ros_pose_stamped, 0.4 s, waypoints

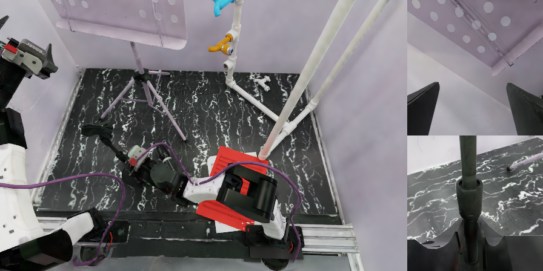R 210 215 144, 49 87 -1, 87 -49 2, 16. L 357 362 522, 93 -28 23, 0 -62 -78, 83. Camera -89 -39 878, 49 -1 -87, 2 -100 3
right_pose: {position: {x: 0.2095, y: 0.2150, z: 0.1443}, orientation: {x: -0.608, y: -0.365, z: -0.611, w: 0.352}}
right_gripper: {position: 0.0159}
left_pose: {position: {x: 0.3568, y: 0.3617, z: 0.5223}, orientation: {x: -0.509, y: 0.357, z: -0.743, w: 0.248}}
left_gripper: {position: 0.0826}

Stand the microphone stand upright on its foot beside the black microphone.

right_pose: {position: {x: 0.2207, y: 0.2294, z: 0.1124}, orientation: {x: -0.586, y: -0.272, z: -0.694, w: 0.318}}
right_gripper: {position: 0.0000}
left_gripper: {position: 0.0815}
